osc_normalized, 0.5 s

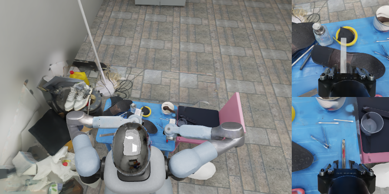R 323 -241 14, 24 -6 -97, -22 -97 1, 32. L 400 -7 87, 38 -7 -92, -29 -96 -5, 38. Camera -138 -39 1348, 52 -2 -85, -2 -100 1

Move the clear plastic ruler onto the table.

[-0.002, -0.002, 0.312, 0.003, -0.003, -0.004, -0.06, 0.001, 0.001, 0.000, 0.003, -0.005, -0.002, 0.28]
